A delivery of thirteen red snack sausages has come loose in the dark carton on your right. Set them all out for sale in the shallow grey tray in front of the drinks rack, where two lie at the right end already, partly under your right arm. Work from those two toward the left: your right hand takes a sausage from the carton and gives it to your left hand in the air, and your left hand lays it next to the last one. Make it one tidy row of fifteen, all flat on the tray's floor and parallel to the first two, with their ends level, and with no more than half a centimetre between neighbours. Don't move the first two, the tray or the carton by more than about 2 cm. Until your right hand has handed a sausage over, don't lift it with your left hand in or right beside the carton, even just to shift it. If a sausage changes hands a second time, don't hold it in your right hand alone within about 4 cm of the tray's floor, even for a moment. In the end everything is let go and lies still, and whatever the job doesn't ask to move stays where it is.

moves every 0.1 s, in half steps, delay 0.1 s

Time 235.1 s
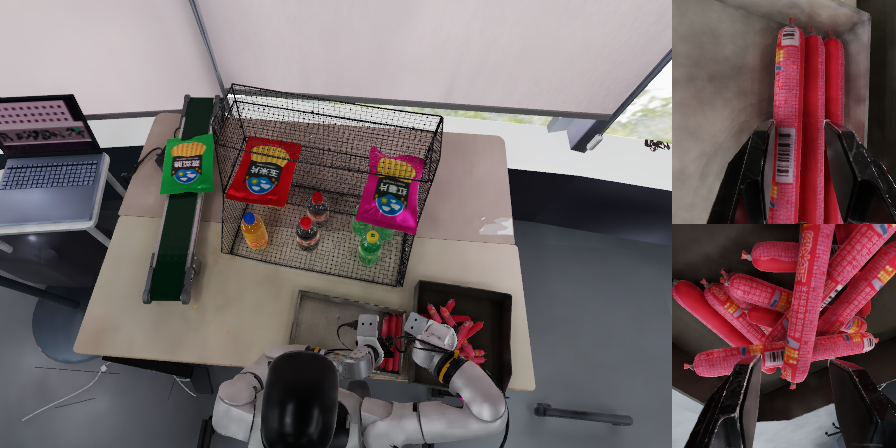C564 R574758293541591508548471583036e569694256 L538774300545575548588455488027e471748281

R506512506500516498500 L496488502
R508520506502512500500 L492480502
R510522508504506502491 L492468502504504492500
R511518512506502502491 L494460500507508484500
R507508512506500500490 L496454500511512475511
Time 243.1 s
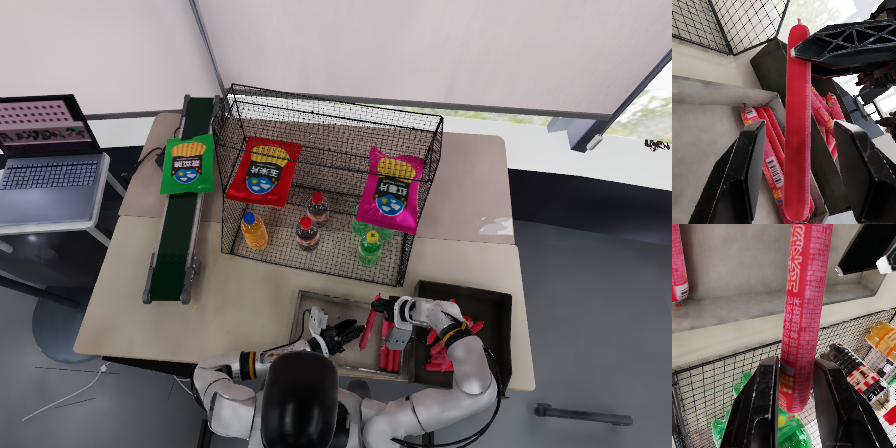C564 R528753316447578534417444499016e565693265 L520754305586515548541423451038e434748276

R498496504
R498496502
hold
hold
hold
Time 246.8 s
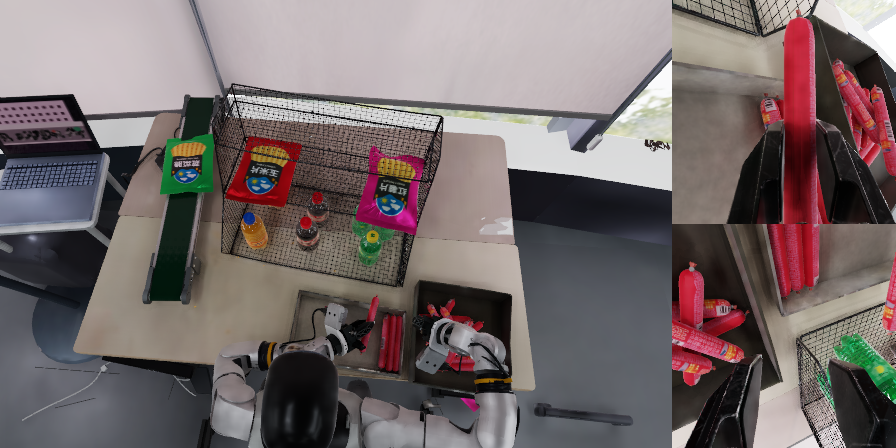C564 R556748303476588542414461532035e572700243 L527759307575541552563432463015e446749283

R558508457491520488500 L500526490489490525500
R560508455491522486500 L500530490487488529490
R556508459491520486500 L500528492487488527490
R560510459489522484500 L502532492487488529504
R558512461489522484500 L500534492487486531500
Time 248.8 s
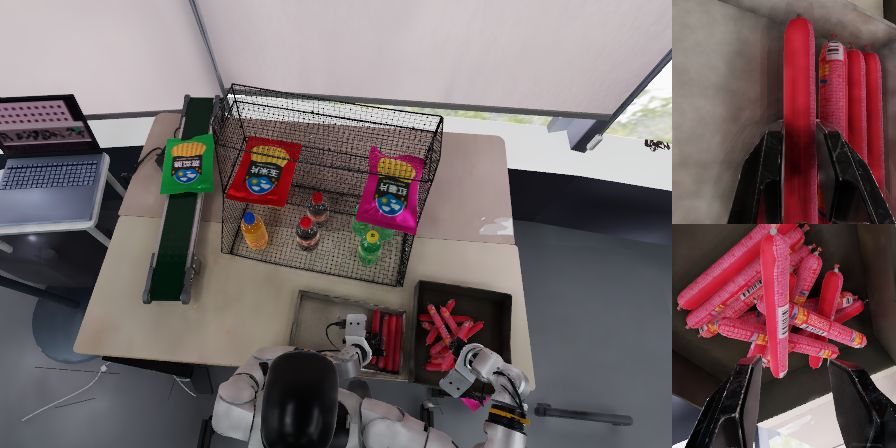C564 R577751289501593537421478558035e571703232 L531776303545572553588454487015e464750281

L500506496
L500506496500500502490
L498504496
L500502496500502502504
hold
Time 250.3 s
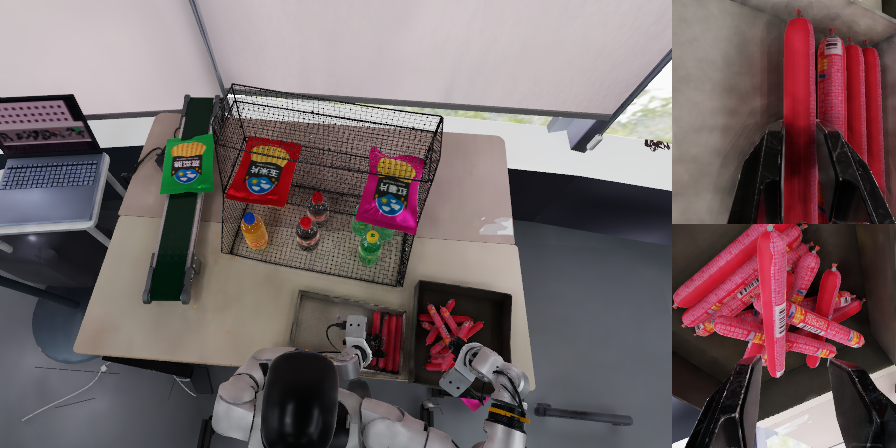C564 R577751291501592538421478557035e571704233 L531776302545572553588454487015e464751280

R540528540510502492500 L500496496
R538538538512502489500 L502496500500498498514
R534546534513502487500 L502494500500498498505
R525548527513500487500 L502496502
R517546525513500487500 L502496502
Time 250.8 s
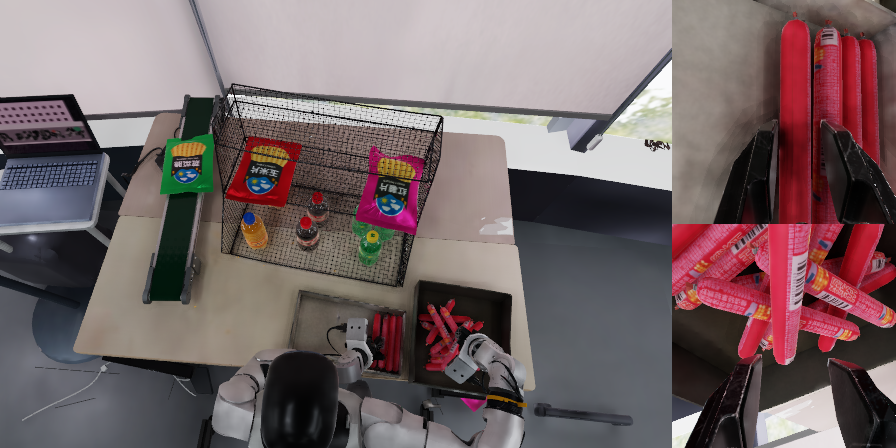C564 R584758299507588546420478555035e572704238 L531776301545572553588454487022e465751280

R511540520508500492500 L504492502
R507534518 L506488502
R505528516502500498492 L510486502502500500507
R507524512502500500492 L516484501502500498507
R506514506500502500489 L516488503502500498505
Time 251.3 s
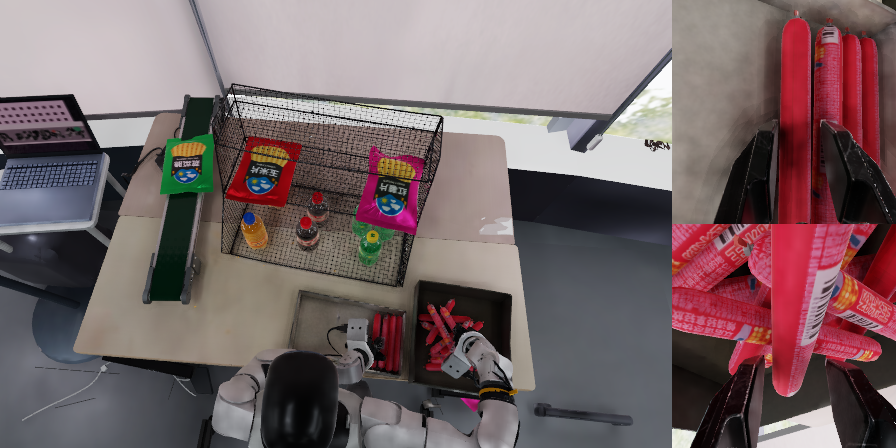C564 R585766303510586550418479553030e573705241 L532775300543573553589456488025e466751280

R506506502500502500493 L512490503
R502504498498502500482 L510488504
R500504498498500500485 L508486504
R500504496498500500492 L505480512
R500502496498500502492e502510496 L499474518
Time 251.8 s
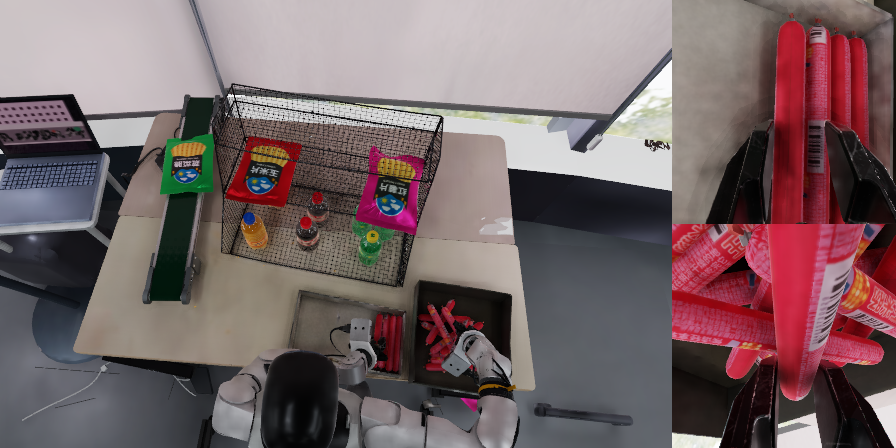C564 R586766304511585551418479553016e573704242 L533775300543573553589456488028e467750280

R500484496498502502492 L499460516503504488500
R500468496 L499450514507508480500
R502440502 L502442510511514469510
R499420512 L504438506514518465510
R499440512506498500490 L506454502511514475506
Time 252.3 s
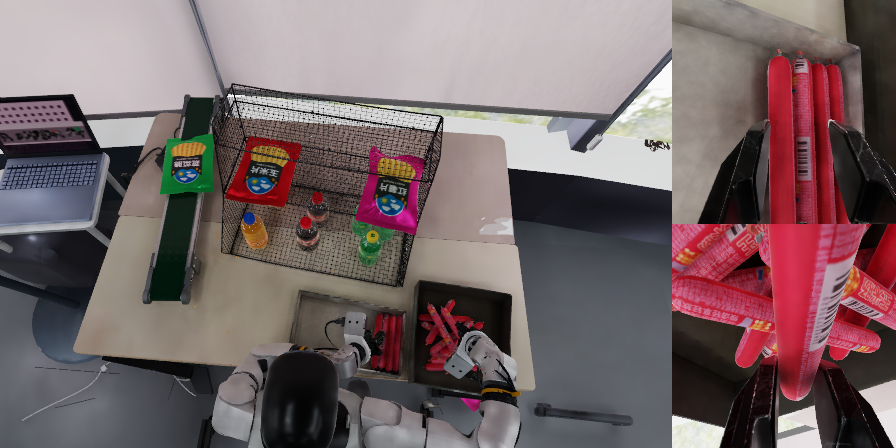C564 R586761302511587548418480555016e573705240 L531767303553566553583448481034e463749283

R498466510506498500490 L508470500505506486500
R500486508 L508484502502502492500
R500492508 L504488506
R500494506 L504488506
R500494506 L502490506
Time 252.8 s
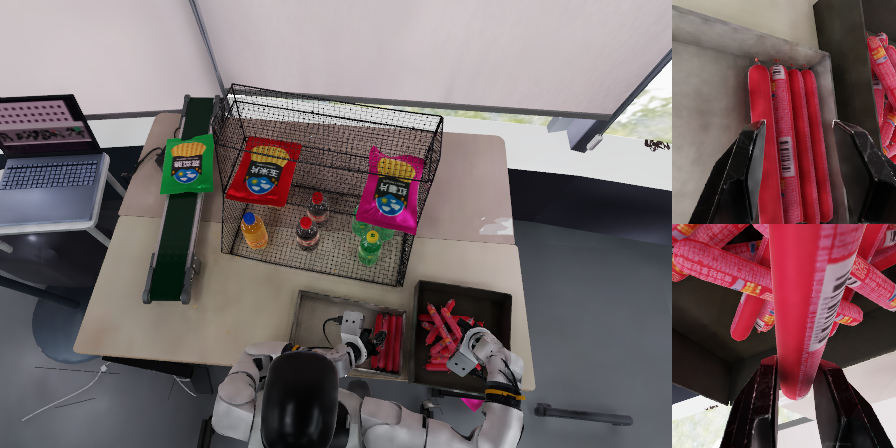C564 R586756303511587549418480553016e572705240 L532764303560560552578443476038e460749283

R500494506 L502492504
R500496504 L502494502
R500496504 L502496502
R498498504
R498498502
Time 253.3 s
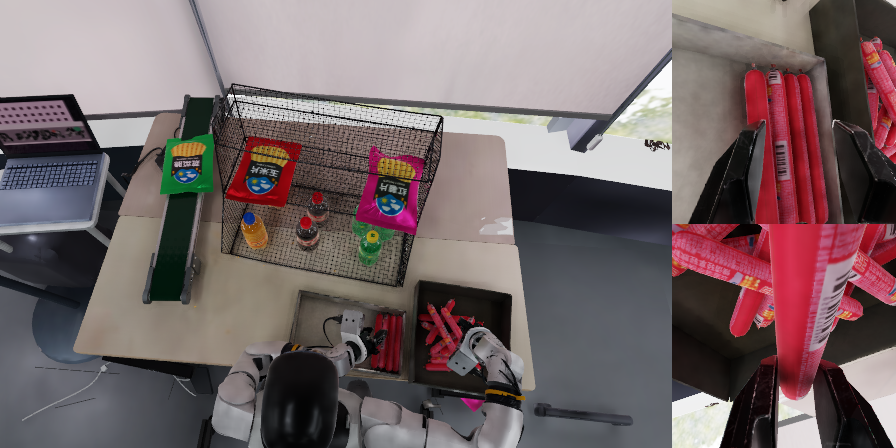C564 R586756303511586550418480553016e572705240 L532763303561559553578442476038e460749284

hold
hold
hold
R478492507508496504490 L492496502502502496500
R459486514514492505490 L482490505506504492500
R437480521520488509490 L476484505507506486500
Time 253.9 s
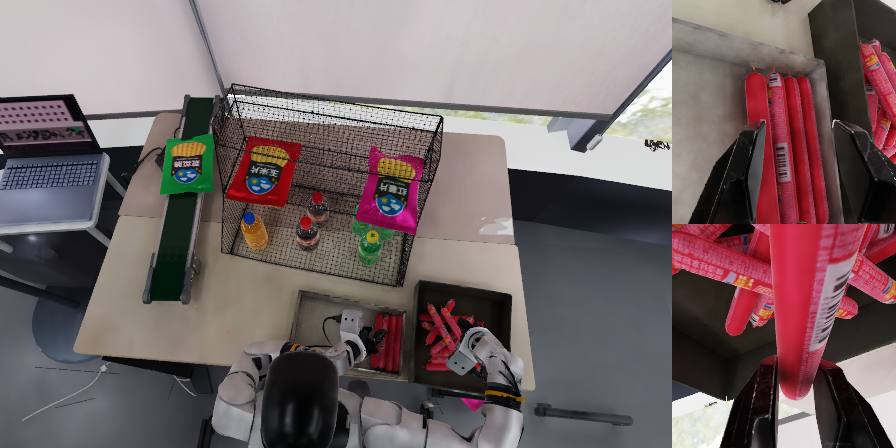C564 R585755304509585552418477552016e572705239 L531762304562558553577441475038e458749284

R427478525524486509490 L476480503507506484500
R433482523520488507490 L480482503507506484500
R431486525520488507490 L484482503507506484500
R427488525520488507490 L484484505509504486500
R427494521518488507490 L484484505507504486500
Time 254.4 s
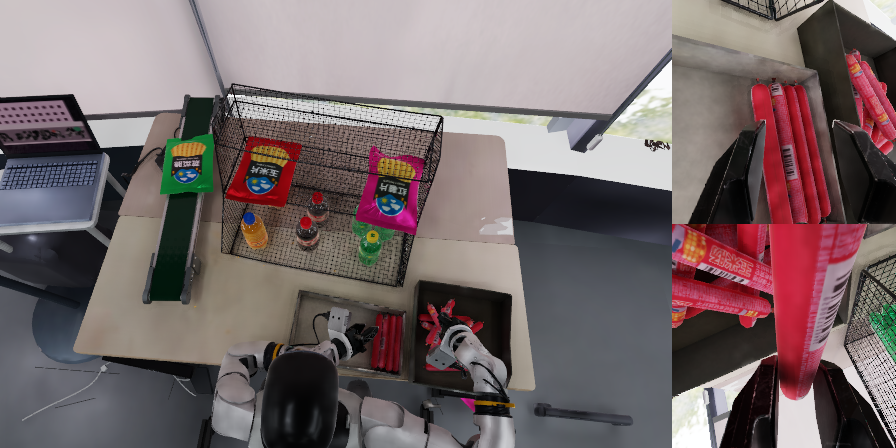C564 R570751309499575566415465539016e572709236 L527760305570549552569434469038e449749283

R425496521518488507490 L484486503507504486500
R423498522518488509490 L484486503507506486500
R431500519516490507490 L486488503507504488500
R433504519518490505490 L486488503509504486500
R429506519518490507490 L486488501509506484500
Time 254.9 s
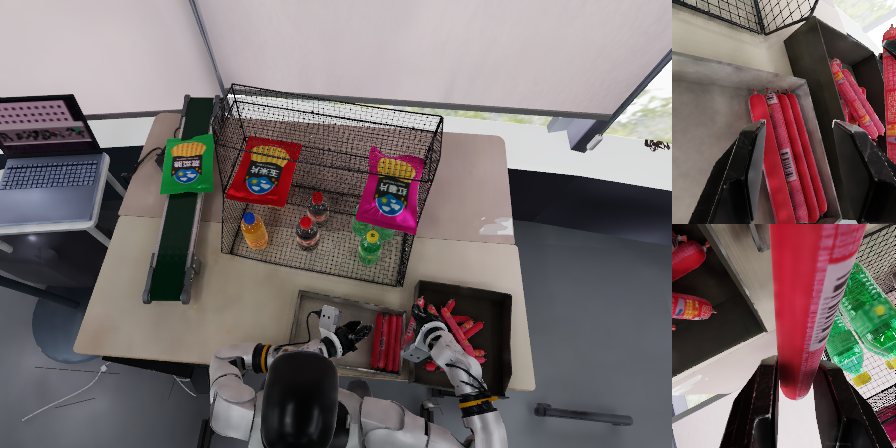C564 R553749315488564576415454525016e572713236 L523757305577538552560429463038e442748281

R429508517518490507490 L486490501509506484500
R433510513518490507490e501534518 L488488501509506484500
R440514509516490505490e499540516 L490490500509506484500
R448514506512490503490 L490494500509504486500
R458516502510490502490 L494496500508504490500
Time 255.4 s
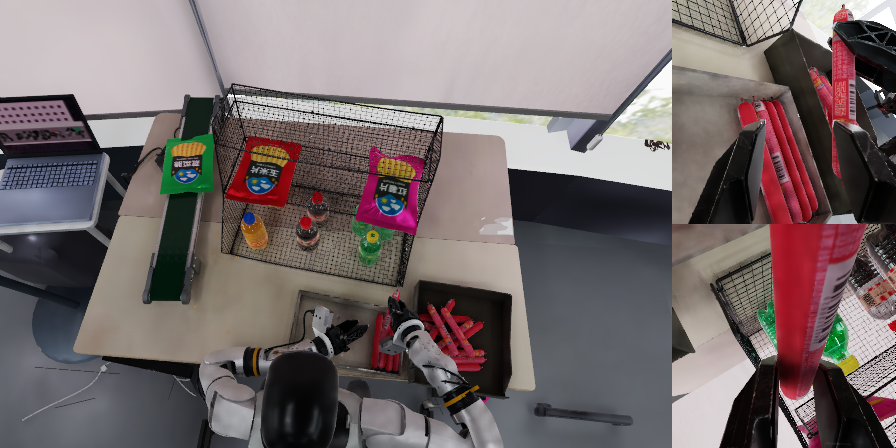C564 R539749320478551583417446511016e572719240 L521755305583525550549425456038e437748279

R466514502508492502490 L494498500506502492500
R470510499508492502490 L494502498504502494500
R472506499508492502490 L494504498
R476504499508494502490 L496504500504502498500
R476502499508494502490 L496504498
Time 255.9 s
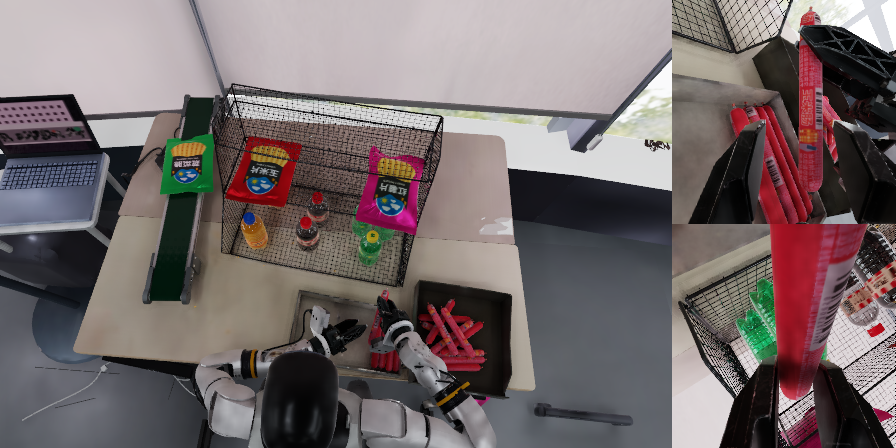C564 R533751320474546585418443505016e571725242 L521754305586518548543423453038e435748277

R476502499508494502490 L494506498504500498500
R474502499508492502490 L494504498504500498500
R480502499508494500490 L496506498
R486500499504496500490 L496506498
R492500498 L496506498
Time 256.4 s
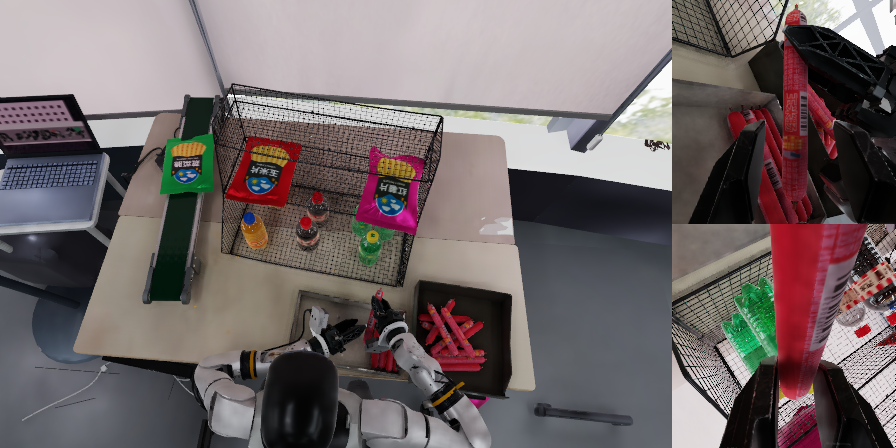C564 R529752321471541586418442500016e570728242 L520754305586515548541423451038e434748276

R492498498 L498506498
R494500496 L498504498
R494500498
R494498498
R496498498
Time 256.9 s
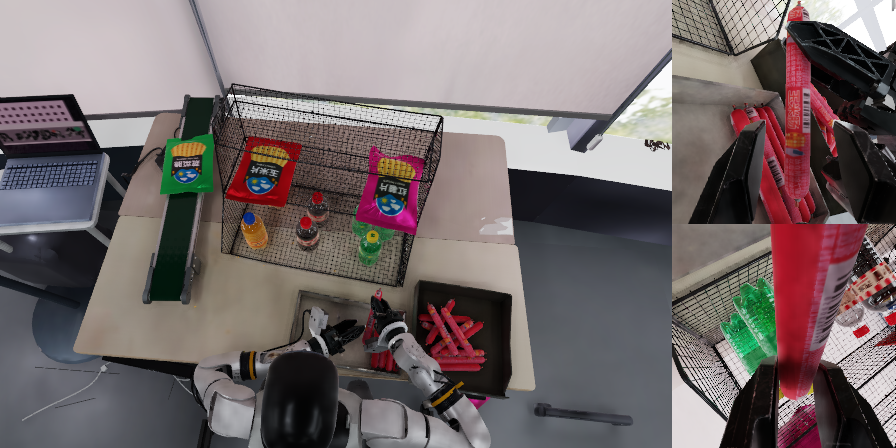C564 R529752321470541586419442500016e570728242 L520754305586515548541424450038e434748276

hold
hold
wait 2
L512500507
L523502513502498498500
L531506521504496498500
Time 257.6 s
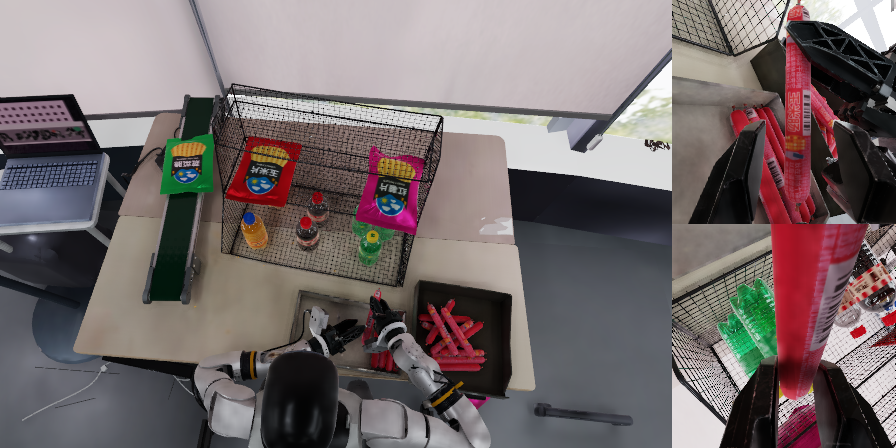C564 R529752321470541586419442499016e570728243 L521754305586515548541424450038e435748276

L533506527506496500500
L531504525504496500490
L525504521502498500490
L513502513502498500476
L506500510502500500480
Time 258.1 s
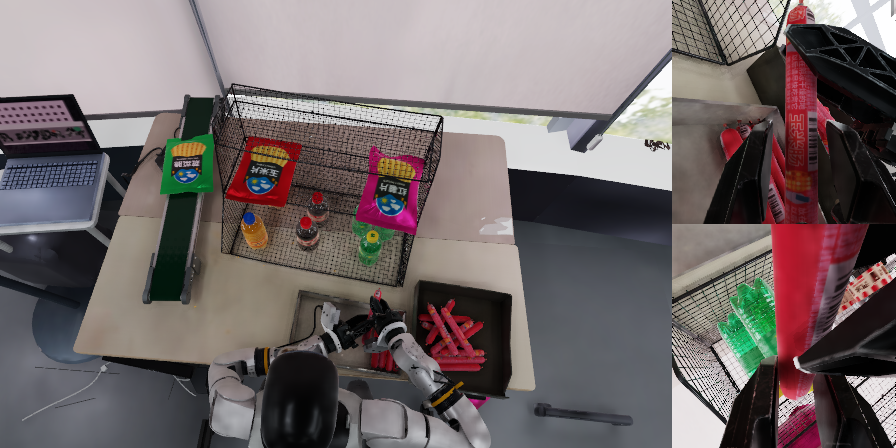C564 R529752321470541586418442499016e570728242 L527756309585513550541424450024e442750278

L502498506500500500490
L500500508500498502494
L500500506500498502494
L500500506500498502494
R498502498500500500514 L500500506
R498502498500498500509 L500500504
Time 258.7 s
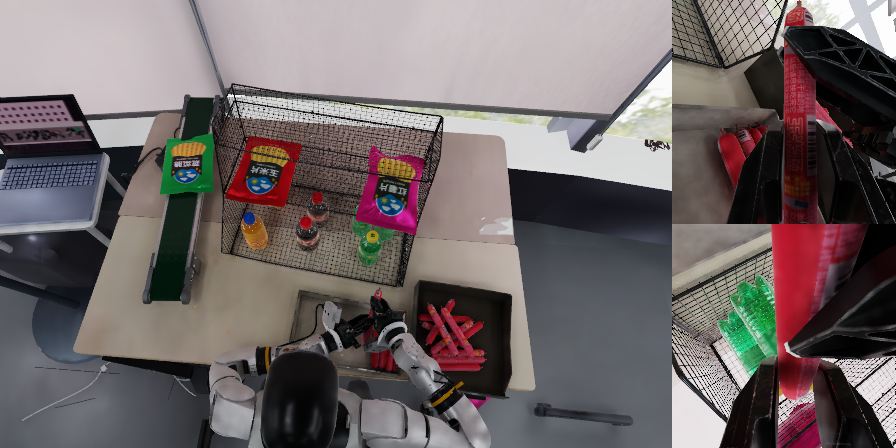C564 R529751321470540587418442499017e570728242 L528755310586513550541425449015e443750279

R498502498500498500505
L502496498
R504502502 L502496498
L502496498
R505496488500502498511 L502496498
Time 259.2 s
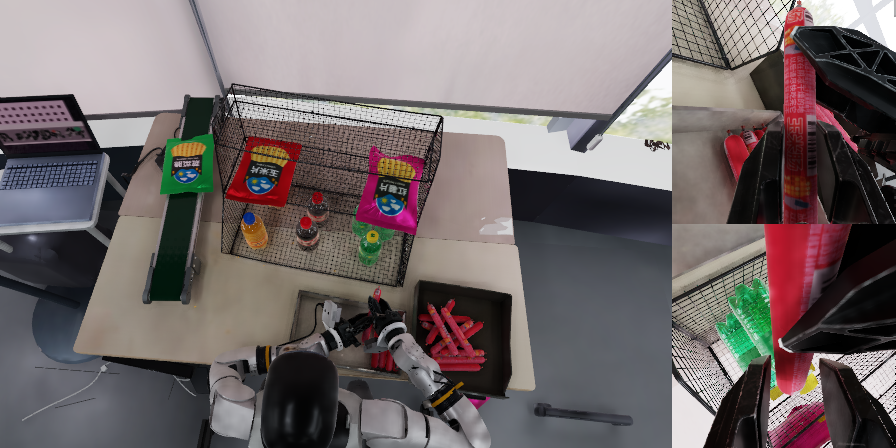C564 R528752321469540586419442498025e571727242 L528756310585514551542425449015e443750279

R509490476500500500511
R519482475496496490506 L498500498498500502490
R525478481493490482500 L496502496496498506490
R527482485489488478500 L492508494493494514504
R527486487487488481500 L488512495489492519500
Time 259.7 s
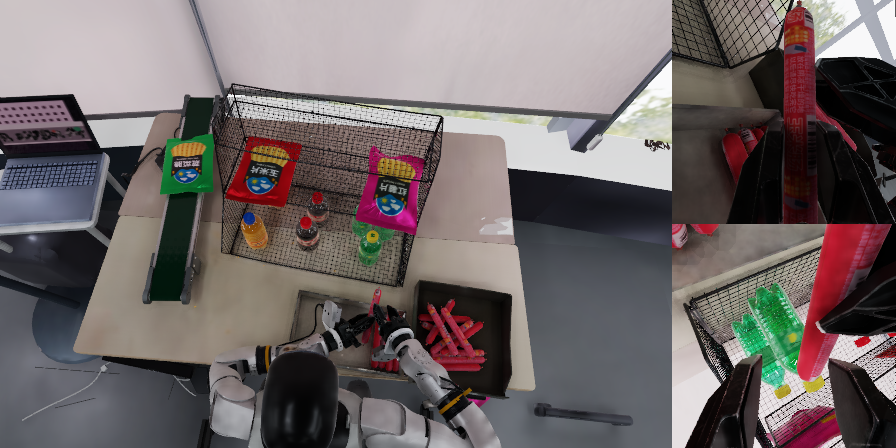C564 R533752315471548583413450499035e572719239 L528756310584516551544425451015e443750279

R534488490487490481500 L486518493485490525490
R538490490487490479500 L486522491483490529490
R541492488487488477500 L487522489483488529504
R545494488485488473500 L489522486483488529500
R553498486483488471500 L489526486483488531490
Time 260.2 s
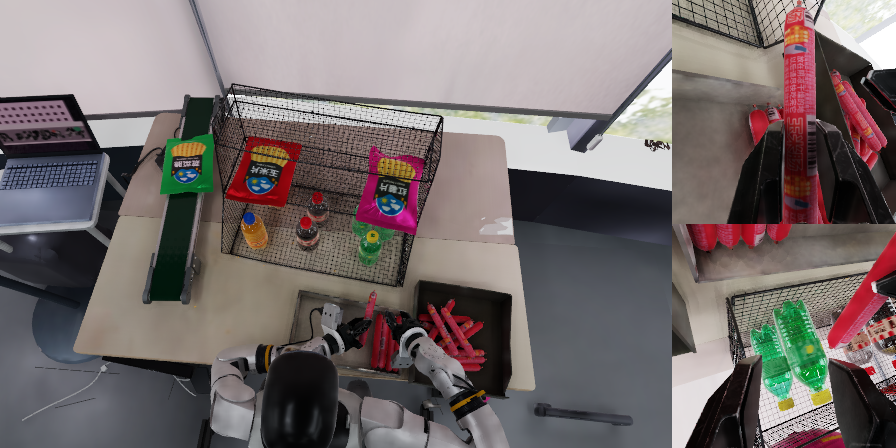C564 R541751311474563573406467495035e572710237 L525759308575537555561430463015e445750281

R555500483481488471500 L491528484483490533490
R561502481481488469500 L491532484481488533504
R565502481480486467500 L493534482482488535500
R567504479480486465500 L493538484480486537490
R569506479480488465500 L493540486480486539490
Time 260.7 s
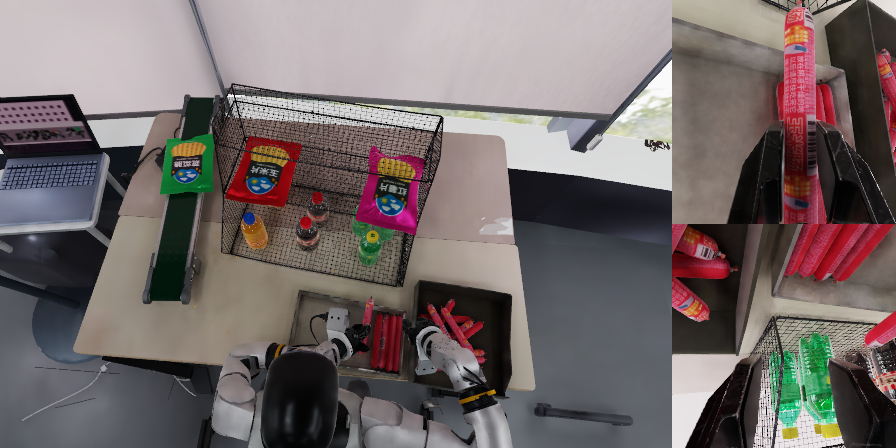C564 R552752307483578559402489486035e572706239 L524764305559559555578442477015e452750283

R567506479480488465500 L497548486485490529504
R565506481480488467500 L501550488491492518500
R546504490489494476500 L500540494496496510490
R542502492491496478500 L502528498500498506490
R538502490489494480500 L502524498502500504504
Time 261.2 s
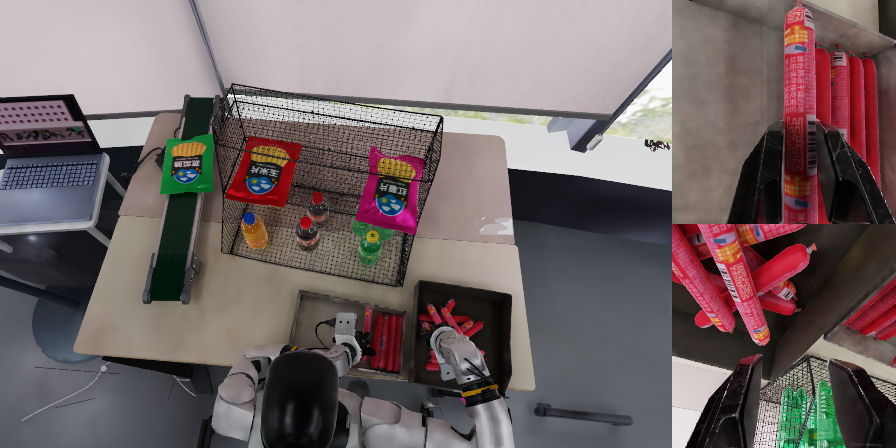C564 R563754302496588547403509476035e572703241 L525771302546572552587453487015e458750282

R538502490489494480500 L502524496
R530500495493498486500 L502516496500500502490
R526498497495498488500 L502512496
R524498497495498488500 L502510496500500500504
R526498497495496486500 L502512496
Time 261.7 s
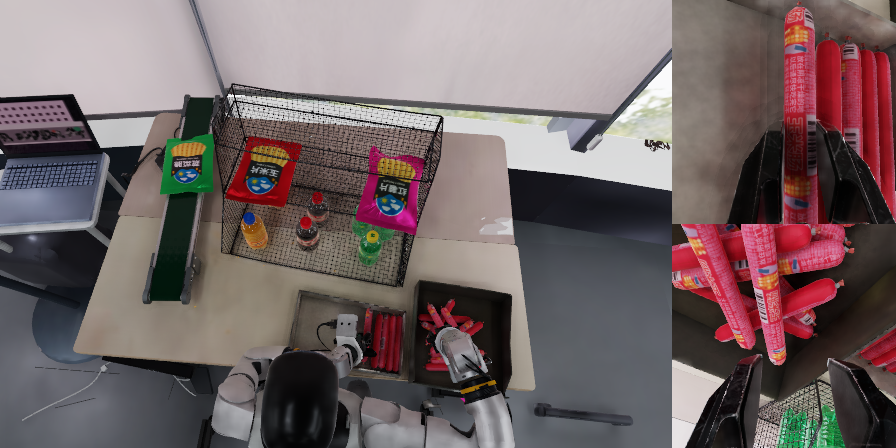C564 R568755300504592540406517470035e572701242 L525774302546572552588454487015e459751281

R524498495493496486500 L502510498502498502490
R522498495493496486500 L502510498
R520498497495498488500 L502510496500500502504
R516498499500500492500 L500510498
R510496502 L500506496500500502490
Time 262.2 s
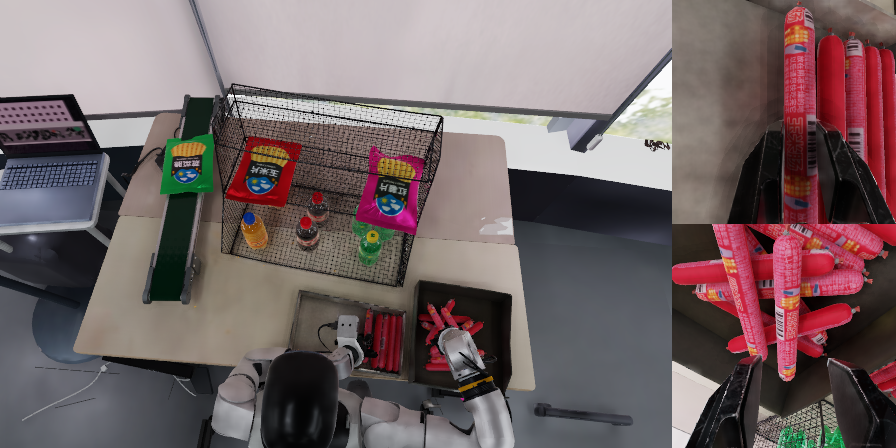C564 R572756298511593535409524465035e572700244 L526776302546572553588454487015e459752280

R506496504 L498506496
R506496504 L500506496500500502504
R506496504 L498506498
R506496504 L498504498500500500490
R506498502
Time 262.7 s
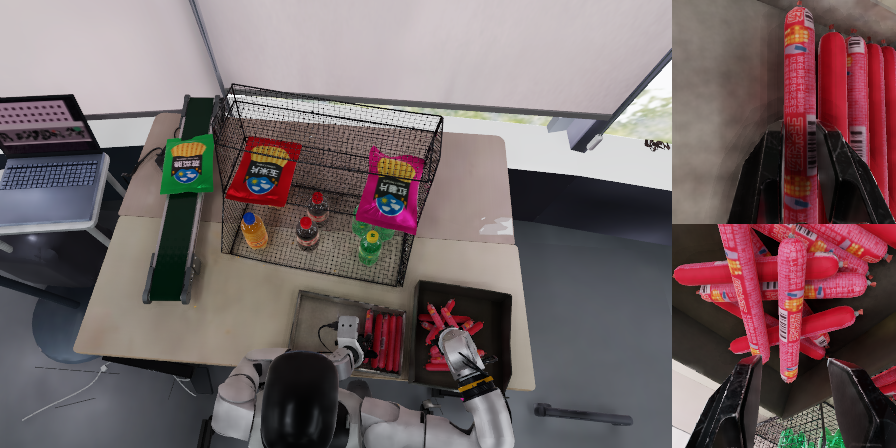C564 R572756298512593535410525465035e572700244 L526776302545572552588454487015e459752280

R504498502 L500502498500500500504
hold
L500502498500500502490
hold
L498502500500500502504
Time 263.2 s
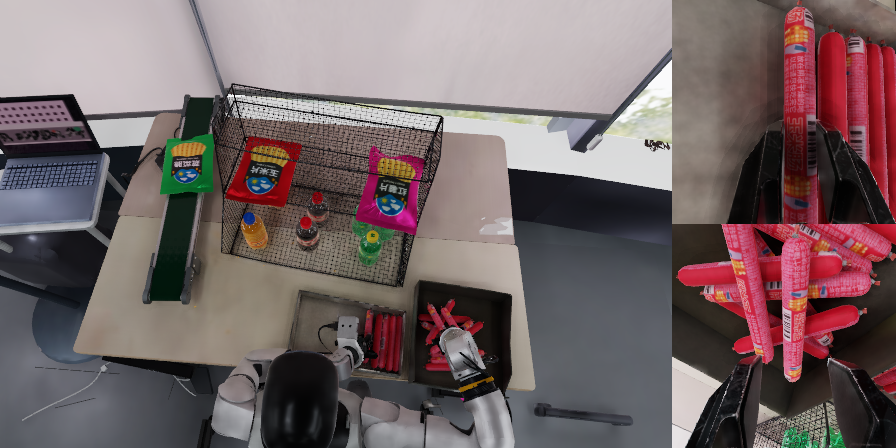C564 R573756298512593536409525466035e572700243 L526776302545572553588454487015e459752280

hold
L500502500500500500490
R502514502498498496495 L500500494
R506528502498496492495 L499498488500500500504
R506548502493494486500 L497498488498500500507
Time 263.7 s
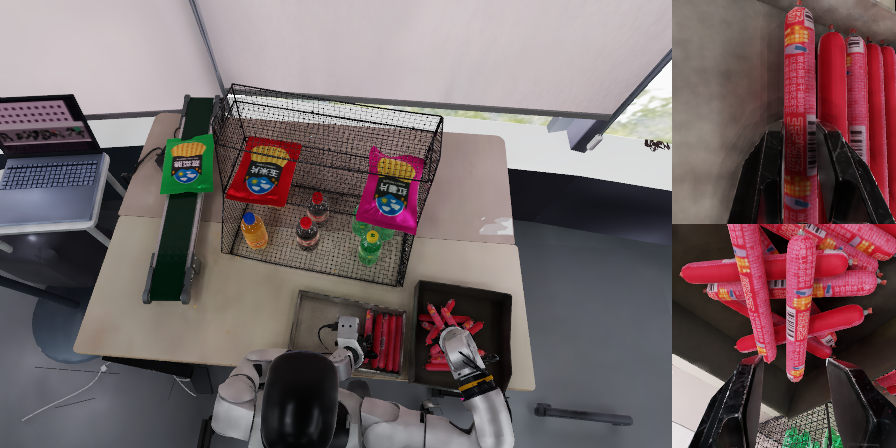C564 R573756299514592536410527465032e572700245 L526776301545572553588454487015e459752280

R506560502493494484500 L500498490
R502558502494496490500 L502498496500500500514
R504552500 L502498498500500500505
R504538502 L502498500
R504530504 L500498500
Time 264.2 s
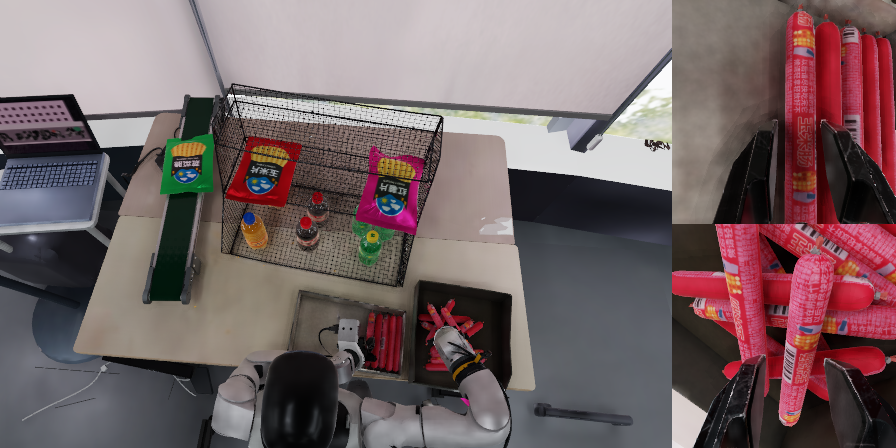C564 R575767301521592534415535459031e571696252 L526776300545572553588454487022e460752279

R502520500500502504491 L502494500
R500512496500502504491 L504490500
R500506494498504502481 L512488499500500498507
R500504492498504502484 L522486499500500496507
R500504492498504502493 L522488501500500496505
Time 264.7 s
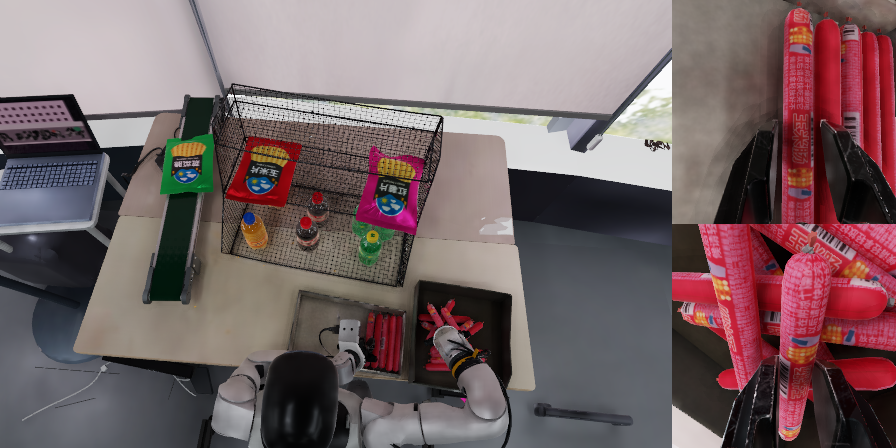C564 R576769302521591535415535460015e570696254 L527775299545573552588455487025e461752279

R500504492498502502493 L518494503
R498486494496502502493 L510492504
R498466494 L508488502
R498444498500500500490 L502482508
R502438502 L501476512
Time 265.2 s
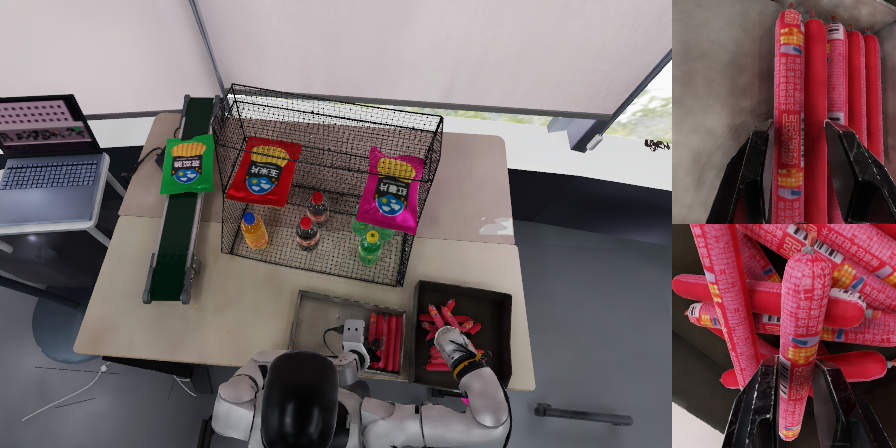C564 R575766301519592533413532462015e571696252 L529775299544573552589455487028e463752279

R504446502502498494490 L501476514
R504468504502498494490 L499472514504504492500
R502484506 L499466512505506486500
R502492506 L503462512507508484500
R502492506 L506470508505506488500
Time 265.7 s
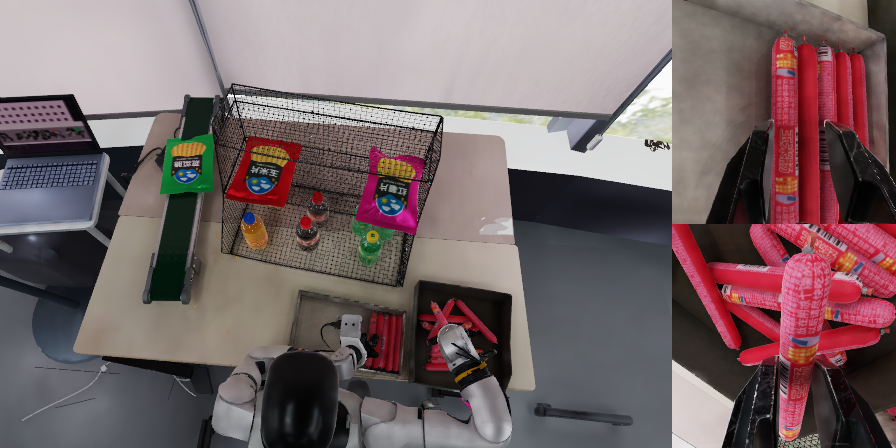C564 R575759300520592533414533461015e571698248 L528770302548570553586452484028e461750282

R502492508 L504474506505506488510
R502494506 L502476506505506486510
R500498504 L502474506505506484506
R500498504 L502474506505506484500
L502474506505506486500
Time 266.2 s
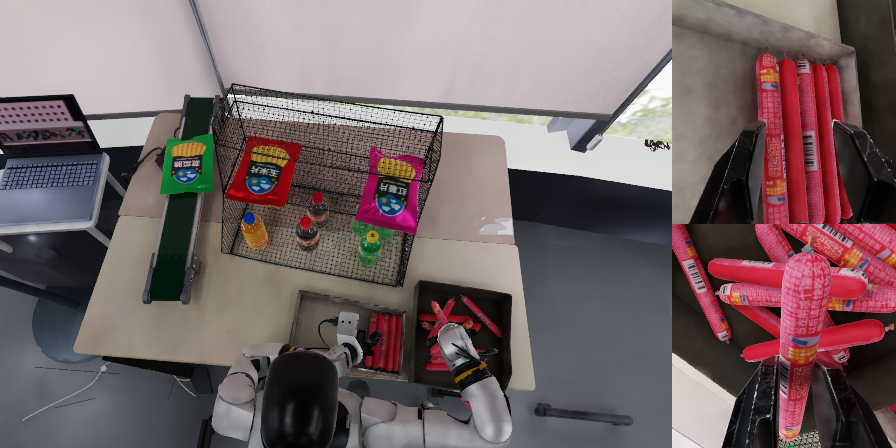C564 R575758301521592534415534461015e571698248 L528766302556564553581446479037e458750283

L502476506503504488500
L502482504502502490500
L502488504502502494500
L502492504
L502492504
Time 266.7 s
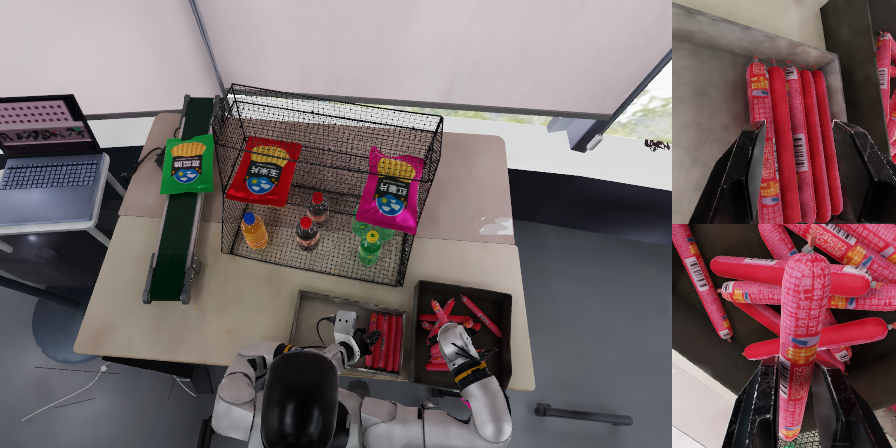C564 R576758301521591534415535461015e571698248 L528764303561560552578442475038e456750283

L502492504
L502492504
L502492504
L502494502
L500498502
hold
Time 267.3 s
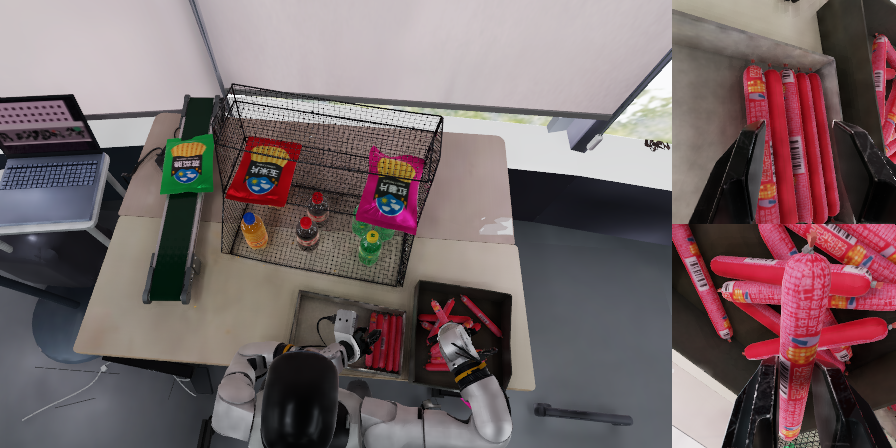C564 R576758301521591534415535461015e571698248 L528763303561559552577442475038e455750283

hold
R488496499502504508490 L494494502502500496500
R476490497505506518490 L488490505504502492500
R456488496509512530490 L480484507507504486500
R440488493512514536490 L478480507509506482500
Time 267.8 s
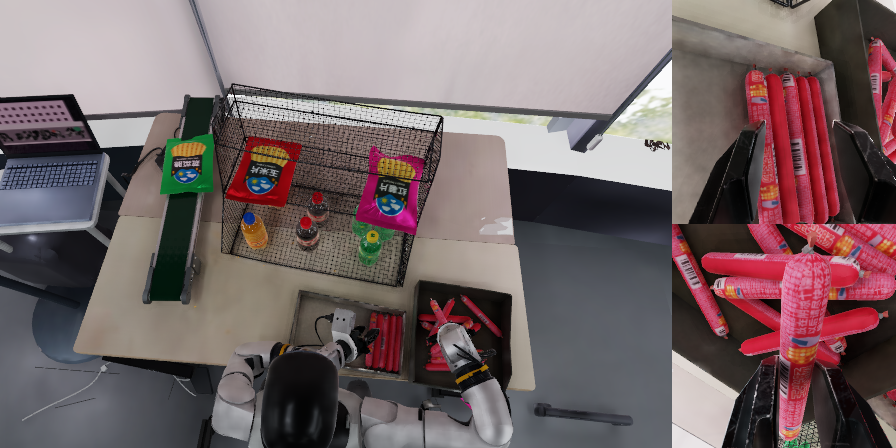C564 R573757301516592536412530464015e572699247 L527762304564556552575440473038e453749283

R428490491512516539490 L480478505509508480500
R424494491512514541490 L484478503509508480500
R419498490512514543490 L486480503509506482500
R416502492512514543490 L488482503509506484500
R412504492512516543490 L490484504509506484500
